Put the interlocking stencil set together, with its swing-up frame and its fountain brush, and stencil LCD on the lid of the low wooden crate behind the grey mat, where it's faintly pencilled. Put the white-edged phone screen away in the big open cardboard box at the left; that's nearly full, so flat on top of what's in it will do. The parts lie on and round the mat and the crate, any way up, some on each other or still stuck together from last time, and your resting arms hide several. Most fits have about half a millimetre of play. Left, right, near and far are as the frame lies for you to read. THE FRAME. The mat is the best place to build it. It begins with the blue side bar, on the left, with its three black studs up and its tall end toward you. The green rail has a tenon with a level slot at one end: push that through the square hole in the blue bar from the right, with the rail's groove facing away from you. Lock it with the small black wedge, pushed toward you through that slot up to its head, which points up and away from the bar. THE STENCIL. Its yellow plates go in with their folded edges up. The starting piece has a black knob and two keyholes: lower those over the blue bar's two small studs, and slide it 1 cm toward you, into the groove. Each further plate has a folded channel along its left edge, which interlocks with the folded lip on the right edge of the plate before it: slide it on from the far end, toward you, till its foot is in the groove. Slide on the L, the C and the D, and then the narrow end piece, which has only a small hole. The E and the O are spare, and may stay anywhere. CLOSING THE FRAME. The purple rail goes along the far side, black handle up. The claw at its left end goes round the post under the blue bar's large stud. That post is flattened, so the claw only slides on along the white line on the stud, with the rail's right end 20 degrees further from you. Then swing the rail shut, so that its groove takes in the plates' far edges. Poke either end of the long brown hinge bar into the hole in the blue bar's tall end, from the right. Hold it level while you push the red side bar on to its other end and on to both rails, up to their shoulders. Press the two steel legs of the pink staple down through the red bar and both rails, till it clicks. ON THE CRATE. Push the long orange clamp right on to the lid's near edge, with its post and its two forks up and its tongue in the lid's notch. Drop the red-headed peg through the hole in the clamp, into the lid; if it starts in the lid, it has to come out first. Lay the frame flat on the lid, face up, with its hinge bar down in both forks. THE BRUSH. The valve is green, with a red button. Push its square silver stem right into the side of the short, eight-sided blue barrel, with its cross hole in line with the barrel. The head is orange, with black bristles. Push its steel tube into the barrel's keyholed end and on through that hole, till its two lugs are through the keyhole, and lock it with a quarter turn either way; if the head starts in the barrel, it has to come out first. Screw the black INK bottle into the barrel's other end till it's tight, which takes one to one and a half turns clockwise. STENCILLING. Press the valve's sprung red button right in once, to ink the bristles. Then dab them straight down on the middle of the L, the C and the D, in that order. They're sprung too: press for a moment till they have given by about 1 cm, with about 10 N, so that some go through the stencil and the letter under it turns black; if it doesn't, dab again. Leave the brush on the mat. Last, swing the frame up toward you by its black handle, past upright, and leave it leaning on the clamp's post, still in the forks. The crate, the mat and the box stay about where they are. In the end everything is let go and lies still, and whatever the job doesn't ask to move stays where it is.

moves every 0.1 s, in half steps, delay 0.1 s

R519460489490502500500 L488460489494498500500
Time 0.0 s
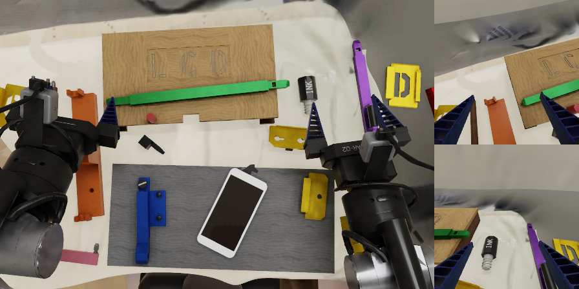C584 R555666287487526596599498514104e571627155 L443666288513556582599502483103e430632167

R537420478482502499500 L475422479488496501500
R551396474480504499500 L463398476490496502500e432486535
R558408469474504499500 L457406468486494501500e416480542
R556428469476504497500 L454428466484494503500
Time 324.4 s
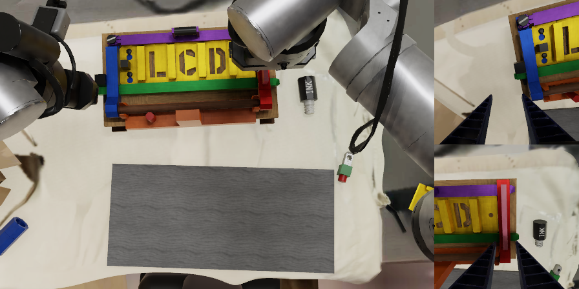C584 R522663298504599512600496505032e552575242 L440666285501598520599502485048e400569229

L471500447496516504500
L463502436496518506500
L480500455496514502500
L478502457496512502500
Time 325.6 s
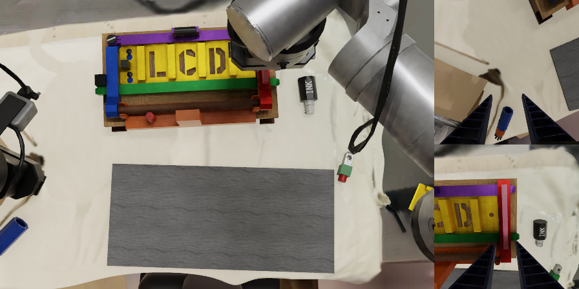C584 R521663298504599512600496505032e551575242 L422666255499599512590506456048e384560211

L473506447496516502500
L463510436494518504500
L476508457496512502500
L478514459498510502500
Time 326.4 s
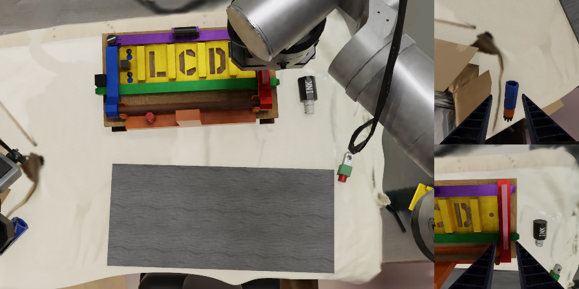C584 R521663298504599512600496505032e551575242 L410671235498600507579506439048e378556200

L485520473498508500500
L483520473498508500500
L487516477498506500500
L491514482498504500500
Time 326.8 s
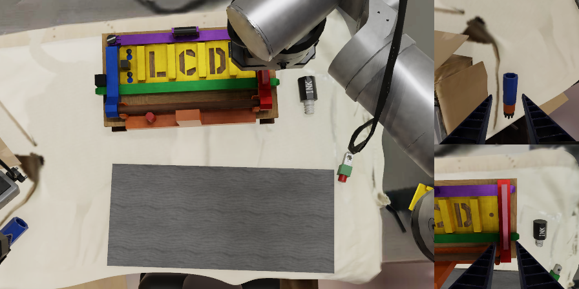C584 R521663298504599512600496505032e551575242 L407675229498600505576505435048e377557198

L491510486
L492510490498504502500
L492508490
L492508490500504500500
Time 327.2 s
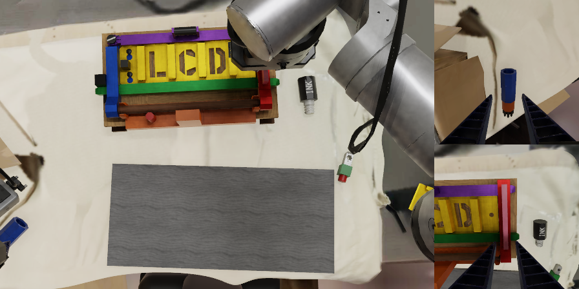C584 R521663298504599512600496505032e551575242 L405677226497600504574505433048e377557197

L493510488
L496508492500504500500
L500502496
hold
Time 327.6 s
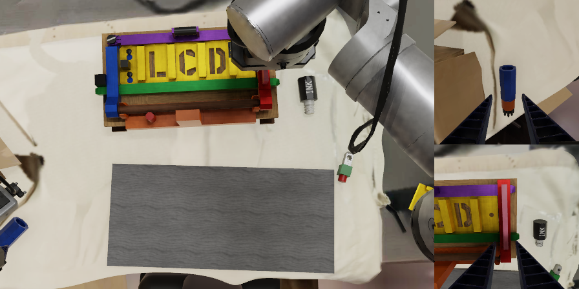C584 R521663298504599512600496505032e551575242 L404679225497600504573505432048e376557197

hold
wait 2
L500522500
L500538500
L500534498
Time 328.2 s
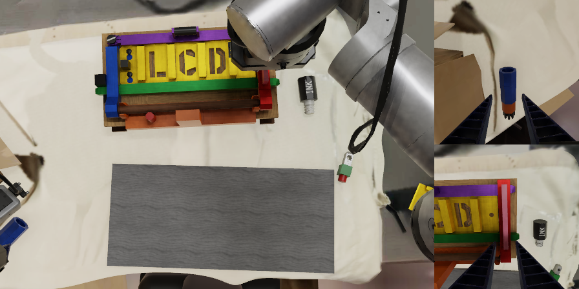C584 R521663298504599512600496505032e551575242 L404681225497600505572505431048e377559197

L498528500
L500526500
L500522498
L500516500
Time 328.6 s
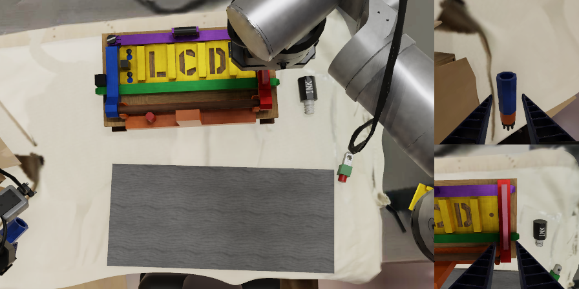C584 R521663298504599512600496505032e551575242 L404687225497600505572505431048e377563200

L498516500
L500516500
L500510500
L500510500
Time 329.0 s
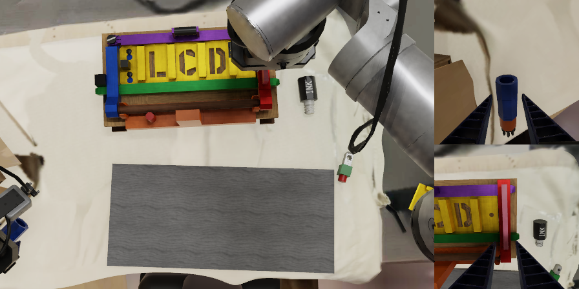C584 R521663298504599512600496505032e551575242 L404690225497600504572505431048e378565201

L500512500
L500508500498500502460
L500502500498500502460e498510494
L500500502500500500466e496508492
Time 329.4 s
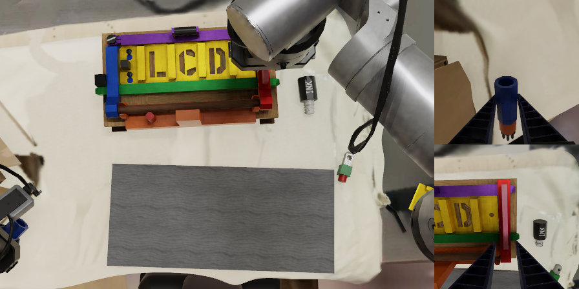C584 R521663298504599512600496505032e551575242 L404691225497600504572505431033e378567202

L500502500500498500469
L500500500500498500469
L500500502500500500469
hold
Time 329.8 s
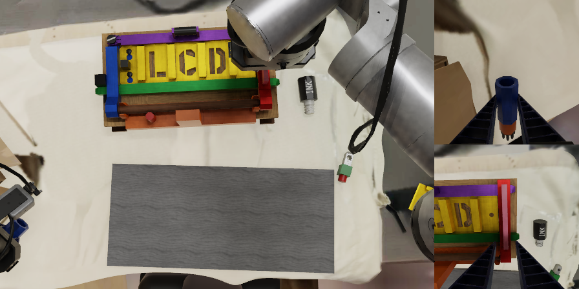C584 R521663298504599512600496505032e551575242 L404691225496600504572505431032e378567201

hold
hold
hold
hold
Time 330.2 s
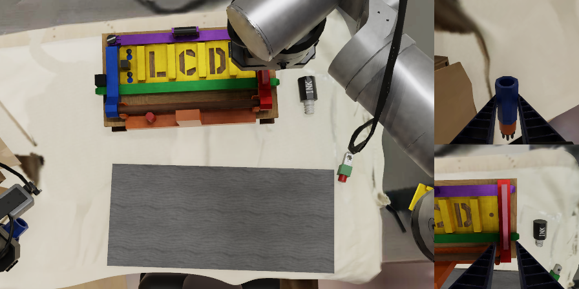C584 R521663298504599512600496505032e551575242 L404691225496600504572505431032e378567201

hold
hold
R489486475492496504516 L504480494
R476472451484492509516 L508460490
R471464445483488511509 L510448494
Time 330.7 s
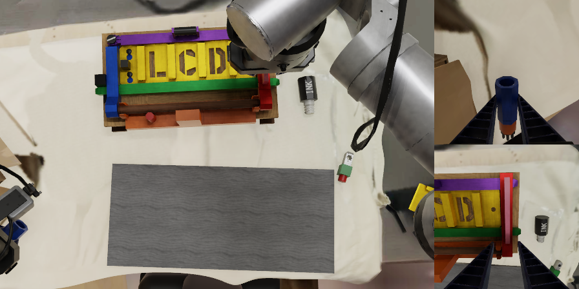C584 R520662295501600508600498507043e553575242 L405689224496600503572505431032e378566200

R482476463490492508500 L510466498502498498490
R480478463490492508500 L518478505502490494490
R474472449486490509500 L528480507502482490490
R471466443483490511500 L533478512505480488490
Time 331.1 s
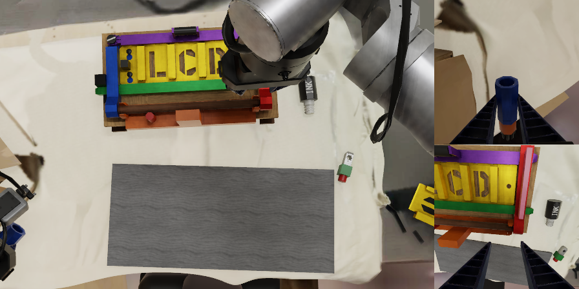C584 R515656285495600498599506513048e557572242 L408682223499600504576503435032e377561198

R482476463490494508500 L522484507502488492490
R484478465490492508500 L522490509502488490490
R476472449486490509500 L525490513503482488490
R473466443483490511500 L527490513503480488490
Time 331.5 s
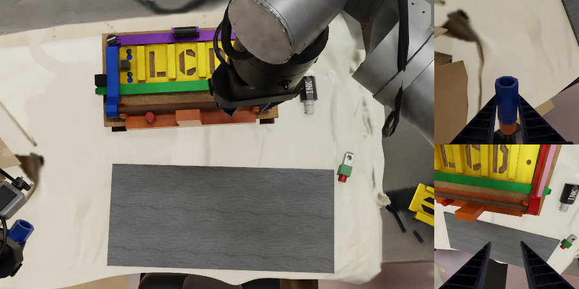C584 R510650275489599487597514518048e559571242 L413680225506600505583498445032e376559197

R482478463490494508500 L518494509500488492490
R484480463490494508500 L518494507500486492490
R477472447485490511500 L523492511501480488490
R473468443485490513500 L529490511501480486490
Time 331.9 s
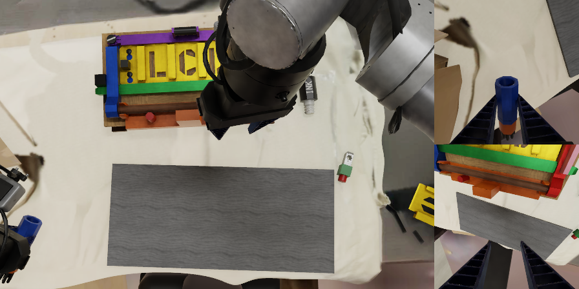C584 R504643264482595475594524523048e561571242 L419678227514599507590490457032e376559196

R484480463490494510500 L516494507500488492490
R484480461490494510500 L518494507500488492490
R478472449487492511500e510488498 L524492509498482490490
R473466443485490513500e510486500 L527490511499480488490
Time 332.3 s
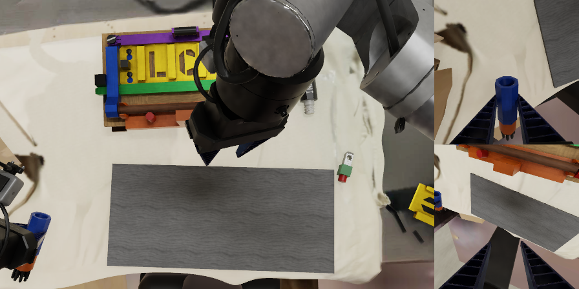C584 R500639256476591467591533525048e563571241 L423677228520598509593484466032e376559196

R486480465492494508500 L518494509500486492490
R497494488 L526492509499482488490
L539488514495472480490
L545486518495468478490
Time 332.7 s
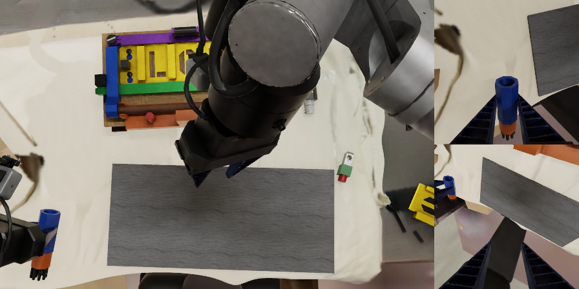C584 R497635250474588461589538527048e564569241 L429675230528596510595475480032e376559196

L543488518495470480490
L545488516491470478490
L545486516491470478490
Re500486502 L543486518491472478490
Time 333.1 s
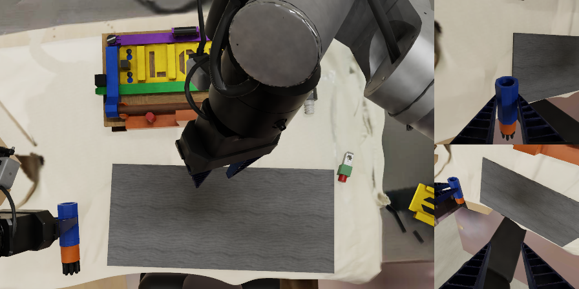C584 R498635250473588461589538526048e564569241 L440672234542590514590457507032e376560197

Re500484502 L545486516489472477490
L543488518489472477490
L545488516489472477490
L543488516487474477490
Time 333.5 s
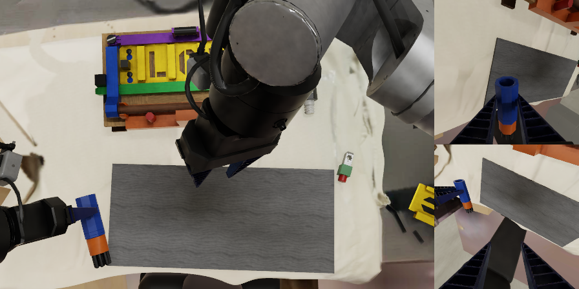C584 R497635250473588462589538526048e564568241 L449669237552584516580445526032e377562198

L545486516485474475490
L543486518485474477490
L543488518483476477490
L545486518483476475490
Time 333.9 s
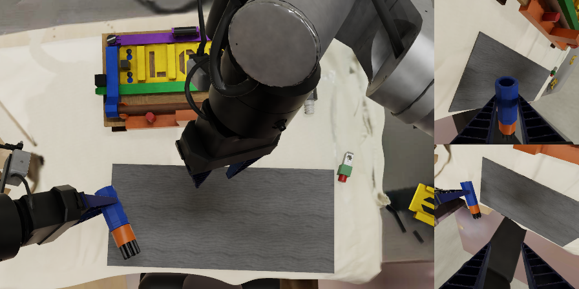C584 R498635250473588461589538526048e564568242 L458666241563575518562437547032e377567199

L543488516483476475490
L545488514481478475490
L543488516479478477490
Re498488502 L543486516479480477490
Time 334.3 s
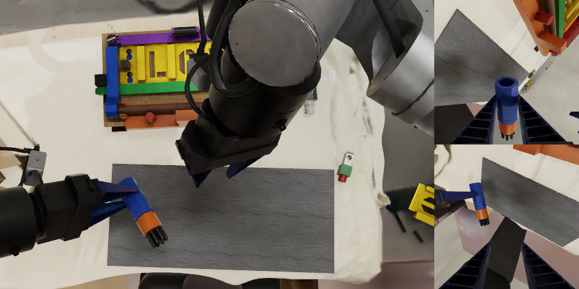C584 R498635250473588461589538526048e564567242 L468663244573566520540435565032e378575198

Re498488502 L545486516479480475490
L545486516477482475490
L545486514477482475490
L526492509489490485490
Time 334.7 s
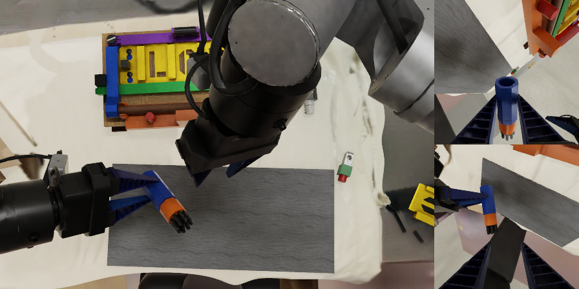C584 R498635250473588462589538526048e564566242 L478660247581555521519442579032e380583199

L522494507489492487490
L525492511485490483490
L530492507485490483490
L514496505490494492490
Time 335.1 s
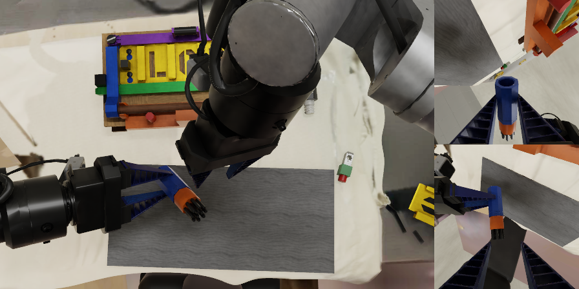C584 R498635250473588461589538526048e564566242 L483658249585547522506449586032e382589198

L512496505492496494490
L514494507492496492490
L516494505492496492490
L514496503492496494490
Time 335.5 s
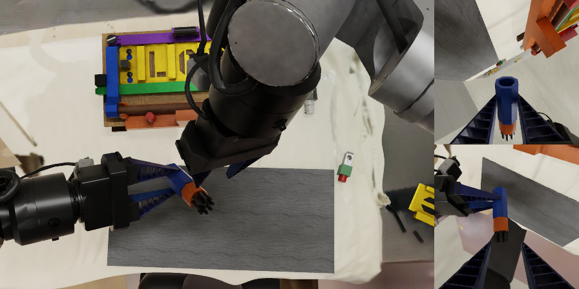C584 R497635250473588461589538526048e564566242 L486657251587544522500454589032e383592199

L514494503492496492490
L514494505492496492490
L510498502494498494490
L506498500
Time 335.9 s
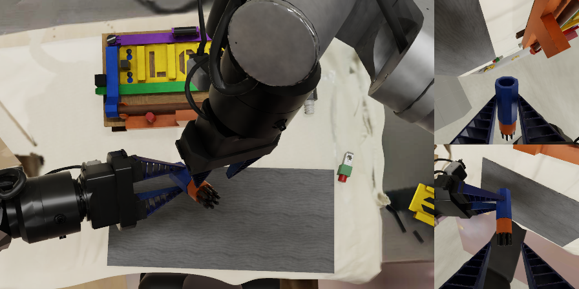C584 R497635250473588461589538526048e564566242 L489657251589540523496458591032e384594199

hold
hold
hold
R494516494
R489528487
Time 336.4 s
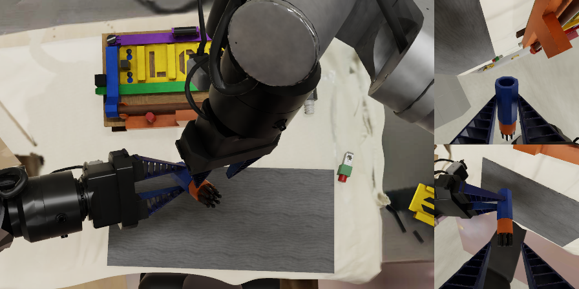C584 R497635250473588462589538526048e564566242 L489657252589540523495459591032e385595199

R491528486
R493522488
R494522490
R494520490
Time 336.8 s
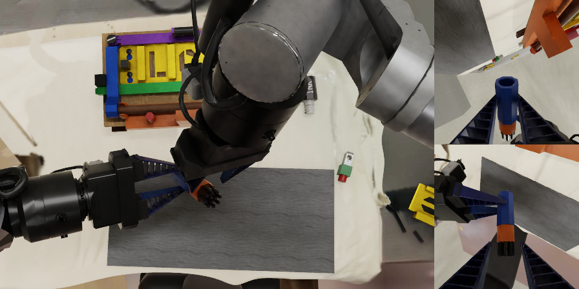C584 R495641248473588462588538526048e563569242 L489657251589540523495459591032e385595199

R494516492
R496514492
R496512492
R496512494
